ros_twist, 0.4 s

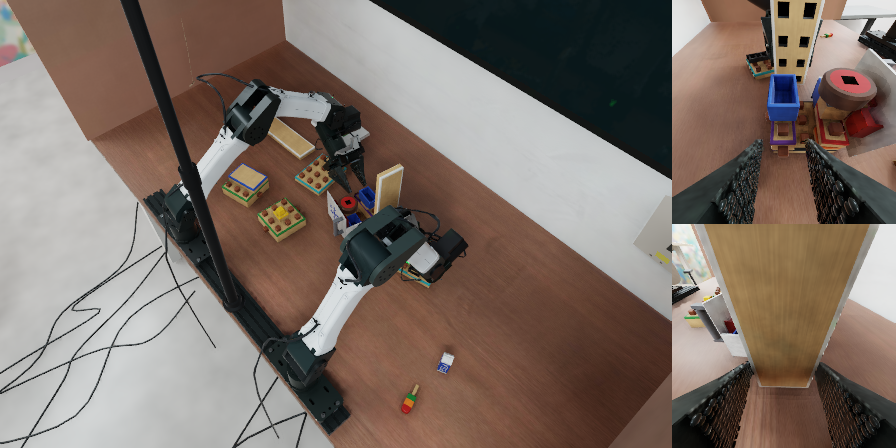R 397 -102 69, 16 95 -26, 99 -16 2, 63. L 437 65 69, -14 -86 -50, -99 16 0, 45. Camera -168 -549 1070, 38 44 -81, 76 -65 0

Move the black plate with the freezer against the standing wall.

right_twist: {linear: {x: -0.002, y: 0.001, z: 0.000}, angular: {x: 0.00, y: 0.00, z: 0.00}}
right_gripper: {position: 0.022}
left_twist: {linear: {x: 0.000, y: -0.001, z: -0.001}, angular: {x: 0.00, y: 0.00, z: 0.00}}
left_gripper: {position: 0.045}
